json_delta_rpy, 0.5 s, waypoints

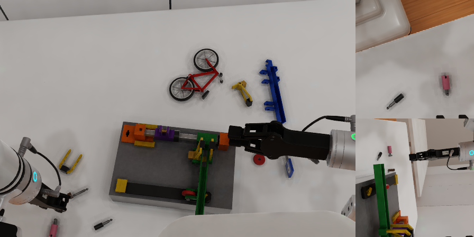R 313 -81 187, 30 94 -18, 8 16 98, 20. L 259 231 88, 3 -1 -100, 32 95 0, 21. Camera 87 33 753, 42 -4 -91, -10 -100 0

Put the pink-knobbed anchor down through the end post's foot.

{"right": {"position": {"x": 0.0, "y": 0.1, "z": 0.0}}, "left": {"position": {"x": -11.8, "y": 13.7, "z": -2.3}, "rotation": {"roll": 1.1, "pitch": -0.4, "yaw": 7.1}, "grip": 0.33}}
